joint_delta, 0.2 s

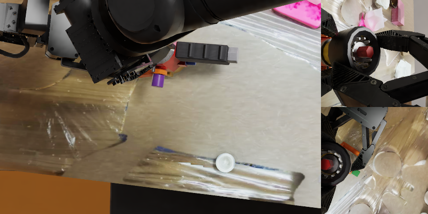R joints -83 -26 113 -116 -135 15 -64, 311 7 158, 21 10 -97, 47 -89 1, 75. L joints -64 46 -119 -88 43 -20 -22, 308 4 108, -6 -86 -51, -100 8 -1, 57. Camera 146 -210 901, 8 25 -96, 2 -97 -25

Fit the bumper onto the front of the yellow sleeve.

R498501499502495501499459 L500500500500500500500459
